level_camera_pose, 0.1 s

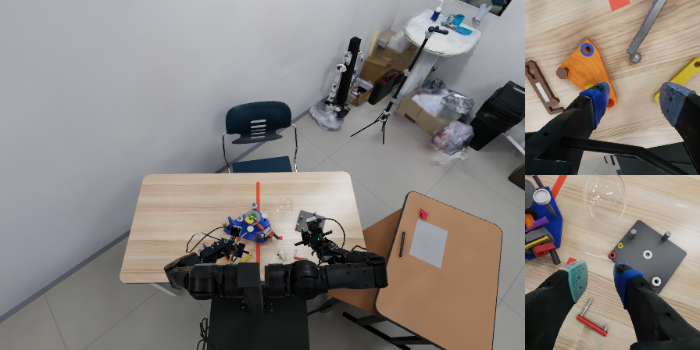R 182 1151 436, -26 64 73, 94 0 33, 20. L -141 1290 389, 7 97 24, 96 0 -28, 42. Camera 1359, -1 85 53, 100 1 0
R545788359474564573594500533020 L465823347507597524596500472042

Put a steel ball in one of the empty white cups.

R546788359474564573594500533021 L465825348507597525596500473042
